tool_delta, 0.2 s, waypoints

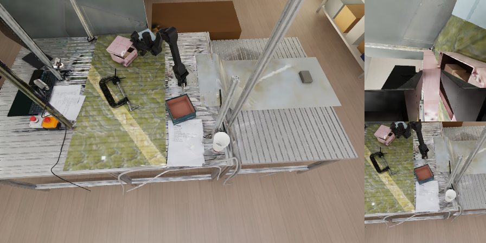R -380 939 1152, -84 16 51, 21 98 4, 26. Camera 1084, 0 89 45, 100 0 0

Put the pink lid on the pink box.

R499502502500500500493
